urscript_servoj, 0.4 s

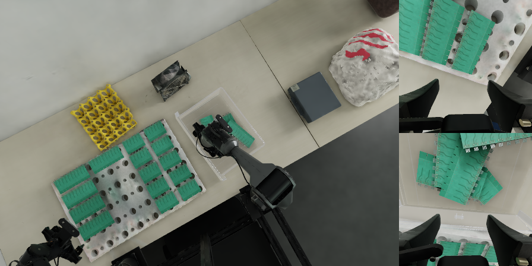R joints 15 96 -57 6 54 90, 283 -206 93, 0 8 -100, -98 -19 -2, 78. L joints 30 84 -49 0 61 97, 203 407 128, -1 -1 -100, -92 -38 1, 82. Camera 194 -121 1111, 13 -8 -99, -48 -88 0
servoj([0.2620, 1.6809, -1.0008, 0.1026, 0.9407, 1.5711]) # right
rq_move(54) # right
servoj([0.5165, 1.4595, -0.8522, -0.0085, 1.0686, 1.6971]) # left
rq_move(44) # left

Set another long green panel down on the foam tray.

servoj([0.0544, 1.7090, -0.9845, 0.1557, 0.8806, 1.6989]) # right
rq_move(55) # right
